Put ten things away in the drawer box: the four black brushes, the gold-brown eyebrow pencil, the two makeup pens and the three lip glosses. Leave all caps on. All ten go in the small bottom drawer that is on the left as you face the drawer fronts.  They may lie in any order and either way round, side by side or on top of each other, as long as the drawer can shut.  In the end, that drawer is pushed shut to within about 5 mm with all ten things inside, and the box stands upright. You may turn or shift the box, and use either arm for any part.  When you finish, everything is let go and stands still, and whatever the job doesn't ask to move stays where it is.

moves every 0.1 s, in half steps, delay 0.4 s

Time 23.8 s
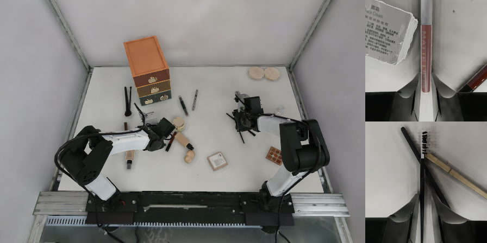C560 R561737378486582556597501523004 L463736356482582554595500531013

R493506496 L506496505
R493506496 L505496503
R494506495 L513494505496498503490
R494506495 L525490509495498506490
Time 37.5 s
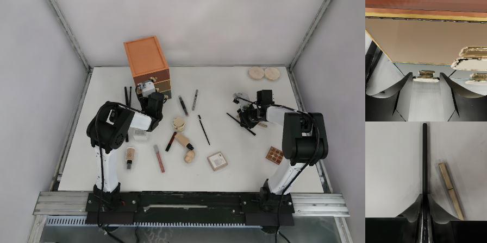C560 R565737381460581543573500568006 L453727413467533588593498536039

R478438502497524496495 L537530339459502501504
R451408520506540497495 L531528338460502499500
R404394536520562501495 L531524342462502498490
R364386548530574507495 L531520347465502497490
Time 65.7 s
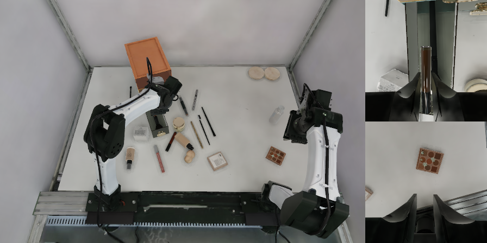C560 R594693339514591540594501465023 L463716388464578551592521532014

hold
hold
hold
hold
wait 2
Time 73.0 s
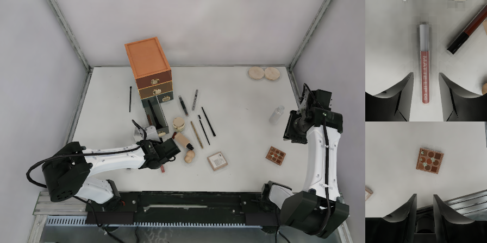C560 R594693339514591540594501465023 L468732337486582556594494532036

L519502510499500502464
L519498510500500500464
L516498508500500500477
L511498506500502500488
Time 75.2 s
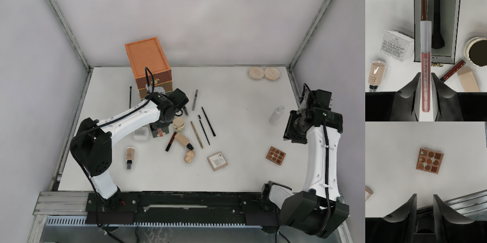C560 R594693339514591540594501465023 L467709372467580549592517535013

L489512542504502505490
L493506530504502505490
L495502522
L495502522
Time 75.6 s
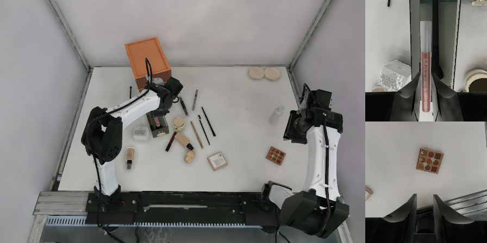C560 R594693339514591540594501465023 L463714384464579549592520533013

L494502520
L494502520
L494502520
L494502520
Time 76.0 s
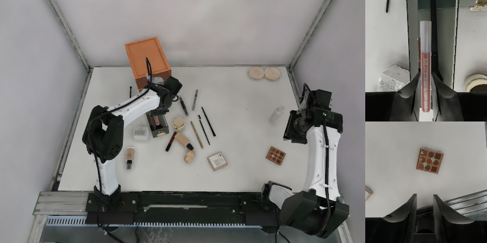C560 R594693339514591540594501465023 L463715386465579550592521532013

L494502520
L494502520
L494502520
L495500518
L496494516
L498488512
L501488512
L500488509
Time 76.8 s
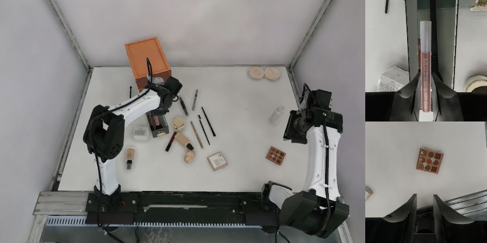C560 R594693339514591540594501465023 L463716387464579549592522532013

L500488509
L500488509
L500488509
L500488509
L500490509
L501490507
L499492506
L500494504
L500494504
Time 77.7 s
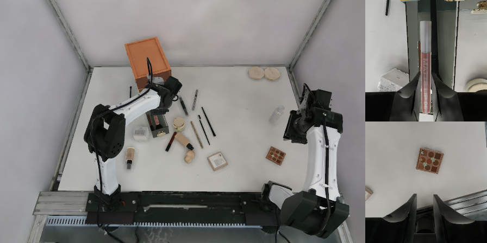C560 R594693339514591540594501465023 L463716387464579550592522532013

L500494504
L500494504
L500494504
L500494504
L498496504
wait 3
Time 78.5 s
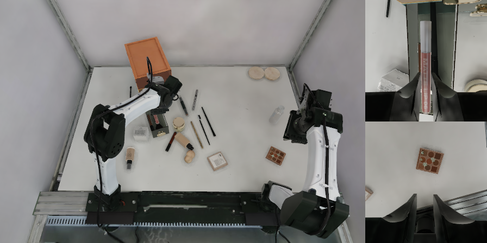C560 R594693339514591540594501465023 L463715388464578551592522533013

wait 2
L501514503504500497490
L503528508
L498548504
L490568493500498500490
L483578484
L484578483494498503490
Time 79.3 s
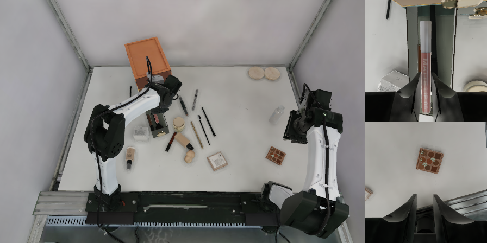C560 R594693339514591540594501465023 L463715390465577553592520533013

L486562484494498503490
L486552484494498503490
L489538483494500503514
L489528483494500503511
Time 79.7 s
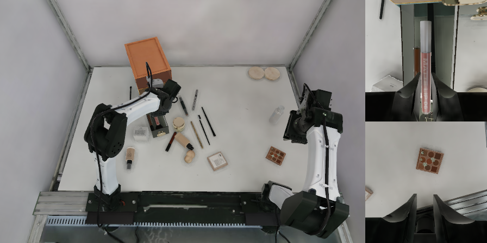C560 R594693339514591540594501465023 L462723389464577553592520534013

L491522484495500502510
L491522484494500503500
L490522481494500503500
L490520481494500503500
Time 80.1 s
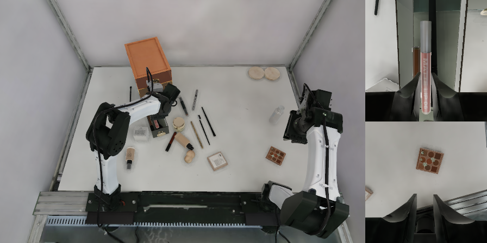C560 R594693339514591540594501465023 L461727389464577552592520534024

L487502473490500506500
L485484465484500509500
L492450469486500509500
L504416480491500504500
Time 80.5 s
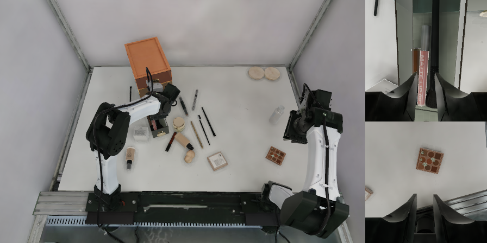C560 R594693339514591540594501465023 L461727389464577552592520535024

L550400522509500491500
L588398548521502482500
L630436575533502472511
L656488589535504469511
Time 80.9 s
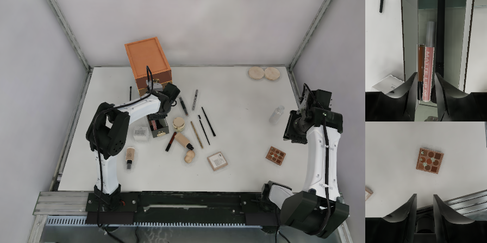C560 R594693339514591540594501465023 L460723388461578549591524534024

L650550579527504471512
L640576574523504474505
L609578555517502480500
L590564543514500482500
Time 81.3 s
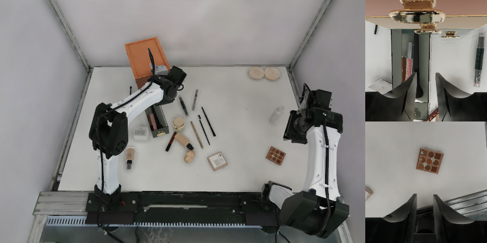C560 R594693339514591540594501465023 L476707401472572563593506535034

L560550523507500490500
L539542507503500495500
L524526497
L521512495
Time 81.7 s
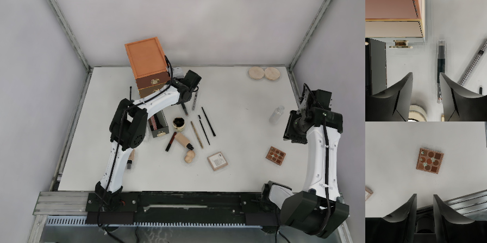C560 R594693339514591540594501465023 L491722411477570568594499533039

L522504493
L520504492
L520504492
L518506491
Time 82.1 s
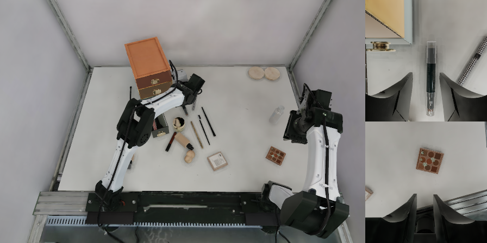C560 R594693339514591540594501465023 L493727412477570568594498534039

L519506490
L521504491
L519506490
L519506490
L519506490
L519506490
L519506490
L516506491
L513506493
L505506496
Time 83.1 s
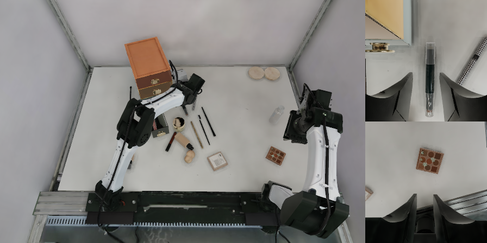C560 R594693339514591540594501465023 L494727413477569568594497534039

L499506497
L496508498
L496506498
L496506498
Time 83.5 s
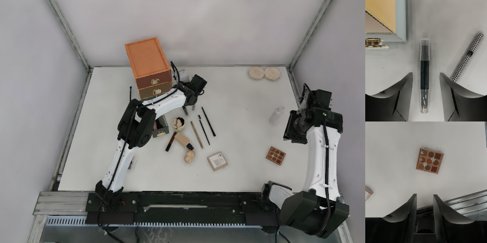C560 R594693339514591540594501465023 L496727412479569569594495533039

L496508498
L496506498
L496506498
L496508498
L496506498
L496520498496500503500
L498532499
L496544498493500505500
L495552497492500507500
L495544497492500507500
L497532501495500504500
L498520504496500503500
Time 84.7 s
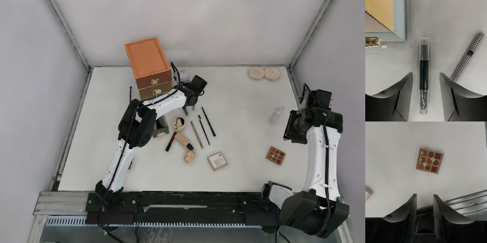C560 R594693339514591540594501465023 L496730412478570569594496534039

L500516504
L498516504496500503461
L497516501496500503461
L495516497495500504475
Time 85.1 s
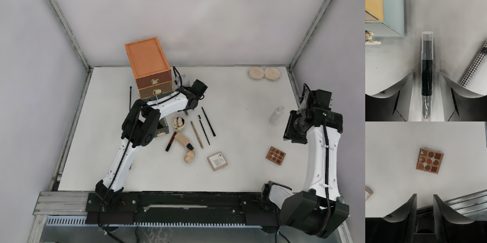C560 R594693339514591540594501465023 L496736411476571566594500534039

L494516495494500503486
L494516495494500503486
L494516495494500503486
L485500485489500508490
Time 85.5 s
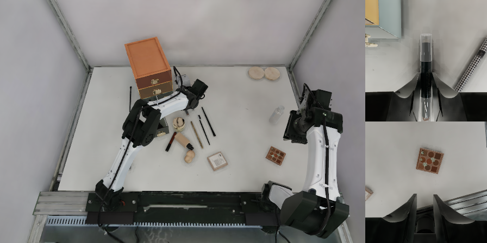C560 R594693339514591540594501465023 L496736412476570567594499534015

L476486476485500512490
L483460473483500516490
L492434477482500518490
L511398465489500517490
L520380445493500517490
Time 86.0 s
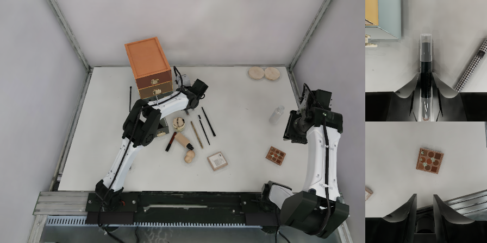C560 R594693339514591540594501465023 L496736412475571566594501534015

L501384403494500520490
L484390381495500518490
L438414381495500518490
L405408398501498512490
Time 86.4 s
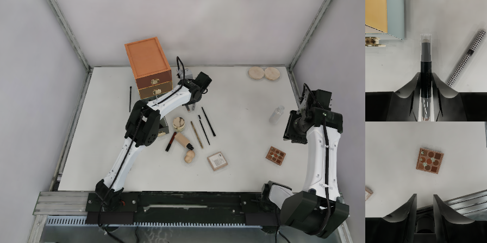C560 R594693339514591540594501465023 L500722411473572564594504534015

L370420434507498508490
L358440466512498504490
L350472498510498503490
L348494519507500504490
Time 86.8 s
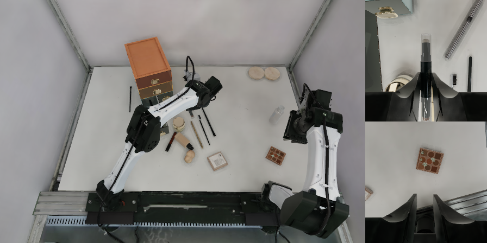C560 R594693339514591540594501465023 L498715392468573561594516530015

L373506535507500504490
L402510536505504503490
L443510531502506501490
L466514521499506502490
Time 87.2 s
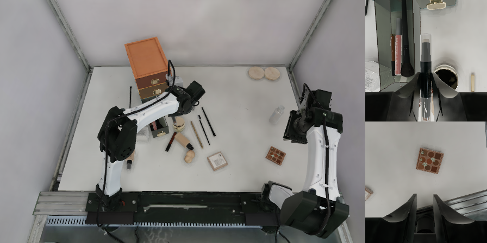C560 R594693339514591540594501465023 L476711386464571561593519533015

L484504509498506499490
L487502502498506499490
L488504496496506498490
L489504494496504500490
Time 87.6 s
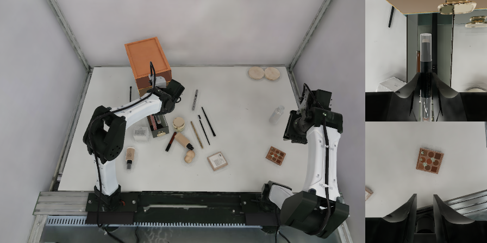C560 R594693339514591540594501465023 L462715391461569560591522535015

L489500494
L489498494
L489498494
L489498494
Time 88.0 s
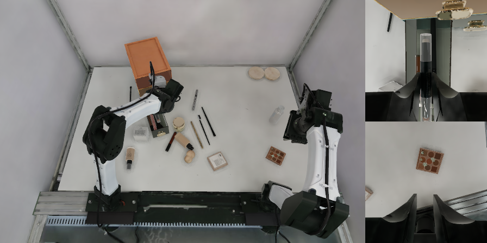C560 R594693339514591540594501465023 L463716392462569562592522533015

L489498494
L489498494
L489498494
L490496497
L495492497
L498488499
L501488498
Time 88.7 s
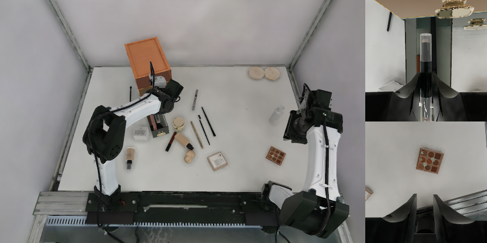C560 R594693339514591540594501465023 L462716391462570561592522532016

L500488500
L502488501
L502488501
L503508508507498495490
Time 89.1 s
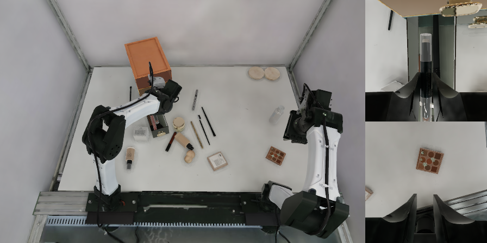C560 R594693339514591540594501465023 L461717391462570560592523531016

L502526517510498494490
L498544517510496494490
L496552516510496494490
L494552508506496497490
L493554501500498500490
L496540503499498502514
L500528504499498502511
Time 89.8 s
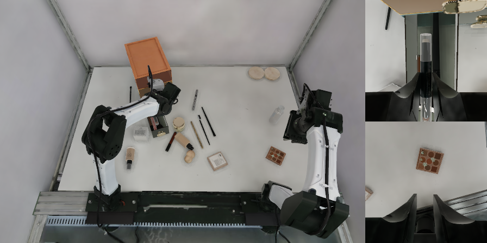C560 R594693339514591540594501465023 L460722392462569561592520533016

L500520504499500502510
L499516502
L499518502
L498518499
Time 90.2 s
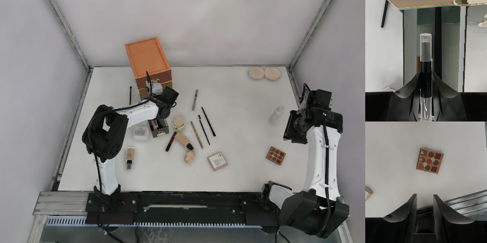C560 R594693339514591540594501465023 L459726391462569562592520534026

L494500490493498505500
L490482481486498509500
L493448478485498510500
L499412481485498510500
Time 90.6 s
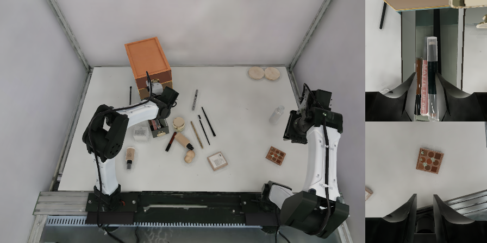C560 R594693339514591540594501465023 L459726392463569562592519534026

L541384508494500503500
L575370528499500497500
L641404554501520480500
L686464567497542471500
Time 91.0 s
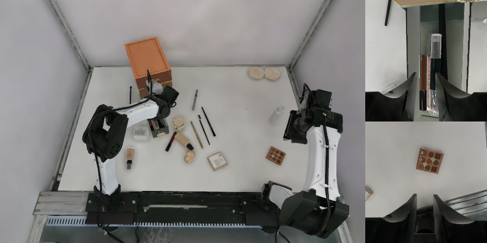C560 R594693339514591540594501465023 L458723390460571558591525532026

L697540559485564469506
L698576557480582469506
L678588557481580472505
L665580560486574475500
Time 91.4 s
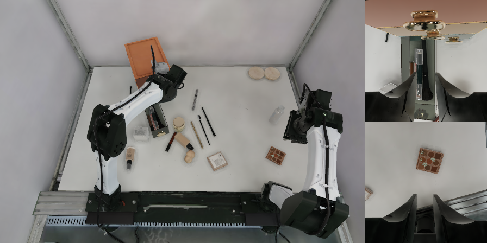C560 R594693339514591540594501465023 L475700401472569566595512529026

L632574554494552481500
L603574545498534487500
L565568523498520495500
L544556514498512499500
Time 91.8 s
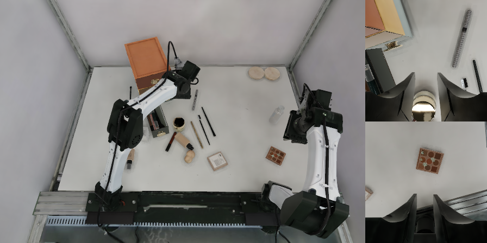C560 R594693339514591540594501465023 L499715410502579561600502495032

L533530506501508498500
L530508507503506495500
L531498505505504494500
L531496505505504494500
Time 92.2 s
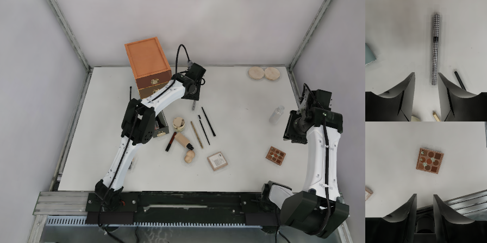C560 R594693339514591540594501465023 L507727414510582557598500483032

L529496504505504494500
L528498503503504495500
L528498503503504495500
L528498503503504495500
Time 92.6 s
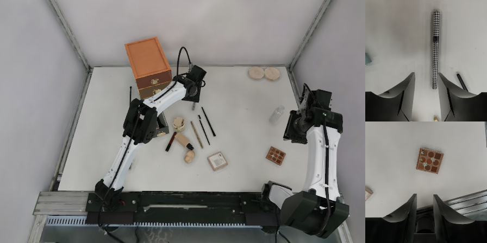C560 R594693339514591540594501465023 L507728414510582557598500482032

L528498503503504495500
L528498503503504495500
L528498503503504495500
L528498503503504495500
L525500500
L518506496
L511508497
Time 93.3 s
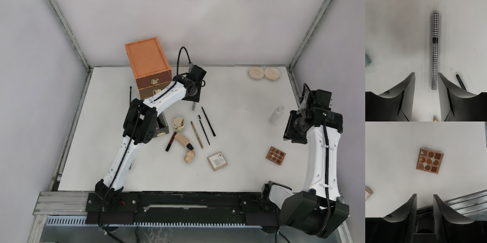C560 R594693339514591540594501465023 L508728415511581557598500482032

L505506498
L504506502
L504506502
L504506502
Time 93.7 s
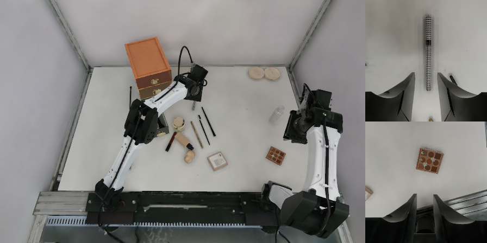C560 R594693339514591540594501465023 L511727415513581558598498480032

L502504501
L504502502
hold
hold
hold
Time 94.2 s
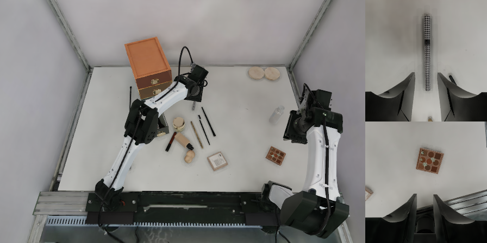C560 R594693339514591540594501465023 L511728415513581558598498480032

L502502501
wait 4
L503518499499500502500
L502532496495500504500
L502546496493500505500
L501550494493500505500
L499542493493500505500
L498528495
L500520496
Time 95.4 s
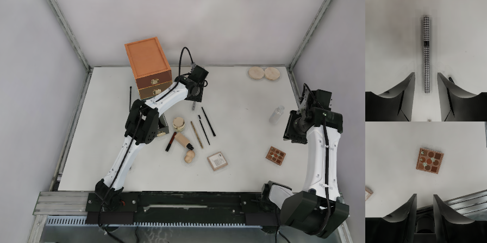C560 R594693339514591540594501465023 L511731415513581557598498480032

L501516498
L499518497496500503500
L500520496
L498520495495500504468
